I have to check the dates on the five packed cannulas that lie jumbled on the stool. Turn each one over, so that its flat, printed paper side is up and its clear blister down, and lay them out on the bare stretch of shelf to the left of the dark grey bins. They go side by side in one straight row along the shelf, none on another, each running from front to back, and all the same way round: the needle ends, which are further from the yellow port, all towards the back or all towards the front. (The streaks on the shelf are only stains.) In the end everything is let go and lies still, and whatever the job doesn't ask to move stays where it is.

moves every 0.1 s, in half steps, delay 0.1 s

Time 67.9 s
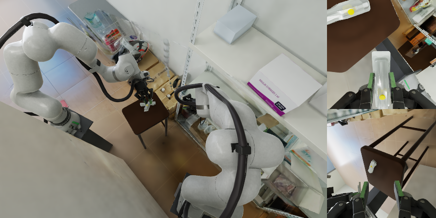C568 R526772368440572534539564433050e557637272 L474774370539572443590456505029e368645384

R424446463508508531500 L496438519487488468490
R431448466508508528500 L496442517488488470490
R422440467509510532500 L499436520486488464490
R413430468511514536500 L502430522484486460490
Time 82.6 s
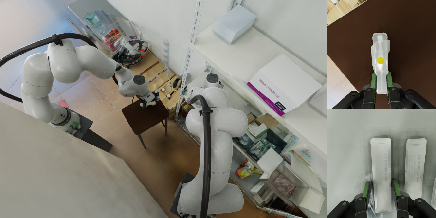C568 R576804392511599509566500424043e547663301 L463810384500600500510500401020e393655368

R501490497 L496504500500500500480
R499480498 L496504500498500501480
R492454495 L494498499
R486428490 L494492499
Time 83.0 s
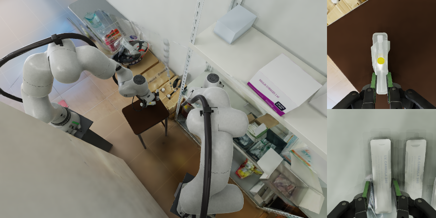C568 R577803392511599510565500424044e548663301 L463810384500600500510500401020e393655368

R467410478503502512500 L493478500496504505490
R448402467508504523500 L491462501493508507490
R427410450509506537500 L486442500483520511490
R420422435511506543500 L484424501474530515490
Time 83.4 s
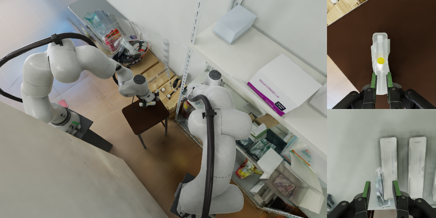C568 R572794394504599513562508422044e549657297 L462809384499600499509499400020e392655369

R443444437506502532500 L487426501476524511490
R443452437506504532500 L487420501471526502490
R432456439506508534500 L482418495465528497490
R442466447503506527500 L482430488467524497490
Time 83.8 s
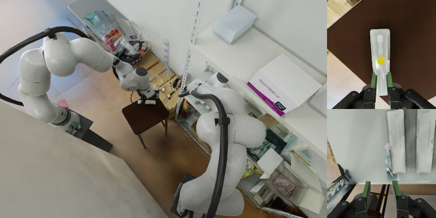C568 R562786390485597518555524420044e554650290 L461802385494599489497489401020e387652374

R438464445501508528500 L482426490466522488490
R432462442502510532500 L482420488464522481490
R444468446500506526500 L483430485470518483490
R443466444500508529500 L475424487473516477490
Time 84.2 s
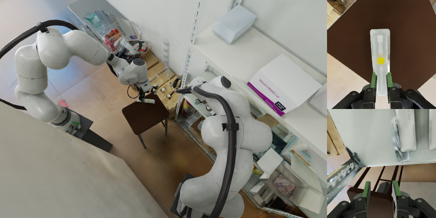C568 R552782386470593522544534417044e557646286 L460796386499597474486475404020e380650380

R434462442497512533500 L471420485472516471490
R448468448497508525500 L474428481477512475490
R442466447496510527500 L471424485480512470490
R435464444493514530500 L473418484479512464490
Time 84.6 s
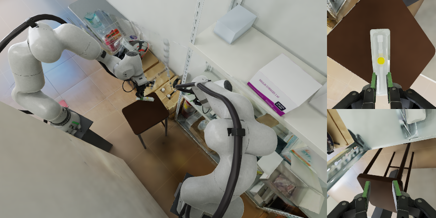C568 R542778383457587524531540414044e559643282 L459789386510592462478465409020e372647384

R448470448495510525500 L476430482485510469490
R444468446496512527506 L477426486486508466490
R436464446493514530506 L480424487487508461490
R450470452495512522500 L486434485490506466490
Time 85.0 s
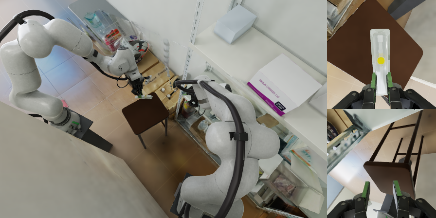C568 R532774379445579526517541411048e559641280 L458781385523585453469461413020e363644386

R446466449495514525500 L487432487491506463490
R439462449492516529500 L492428484490506459490
R452468452494512523500 L495438484493506467490
R450464452492514524500 L501438483493504464490
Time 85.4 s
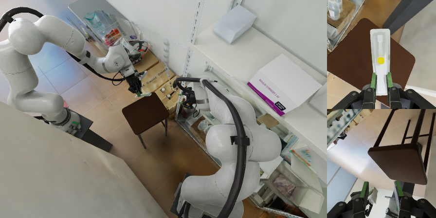C568 R522769376435570529502540408050e558640277 L458773385538576447461461416020e355642388

R444460450492518529500 L508434478493504459490
R456466454494514523500 L509442477492504465490
R450462452492516524505 L515440476491504460490
R442454451491518530505 L526438474490504454490
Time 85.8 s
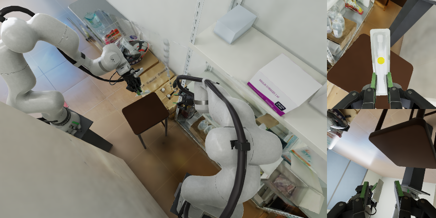C568 R513764374428561533489536407050e557638274 L459766384549568445455466417020e349642389

R432444453488522534500 L538432471487504447490
R431440452488524536500 L545430471486502442490
R453456457490518525500 L538444478488500453490
R457452459489518526500 L542444480488500453490
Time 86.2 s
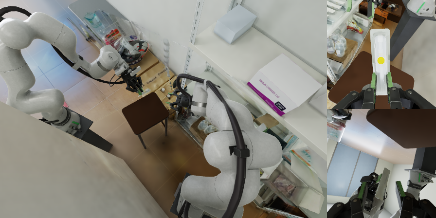C568 R502756372421547539473529408055e555636271 L463760381561553442448472419020e343645394

R455446463488520529500 L546442480489498450490
R467456467489516524500 L542446485492498458490
R463448469487518525500 L547440488491496453490
R463444472487518528500 L548434493492494451490e455580563
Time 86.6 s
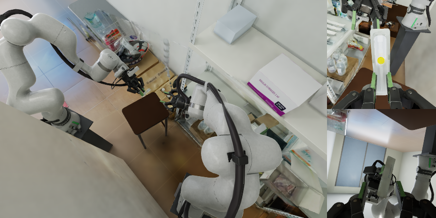C568 R494749371418536545461522411055e553634268 L467756377569538439442479421020e338652402

R470450472489516524500 L544436498493492457490
R467442474490518528500 L545428500492492451490
R464432481488520534500 L544418502490492444490
R468436483488520534500 L538416507490490444490
